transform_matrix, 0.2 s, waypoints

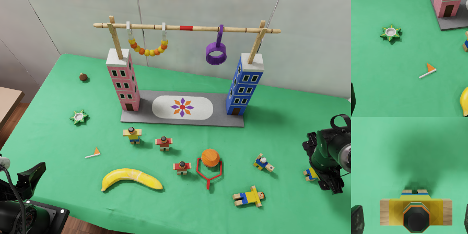R 301 -424 76, 11 -32 -94, -95 -32 0, 84. L 99 302 240, 80 -1 -61, 2 -100 4, 100. Camera 10 -66 724, 49 11 -86, 21 -98 0
right matrix: 0.299 -0.948 0.112 0.301 -0.891 -0.319 -0.323 -0.424 0.342 -0.003 -0.940 0.076; gripper: 0.084
left matrix: 0.605 0.019 0.796 0.099 0.044 -0.999 -0.010 0.302 0.795 0.041 -0.605 0.240; gripper: 0.100

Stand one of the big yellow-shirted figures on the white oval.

right matrix: 0.293 -0.951 0.101 0.301 -0.892 -0.310 -0.329 -0.429 0.345 0.006 -0.939 0.064
left matrix: 0.605 0.018 0.796 0.099 0.044 -0.999 -0.011 0.302 0.795 0.042 -0.605 0.240
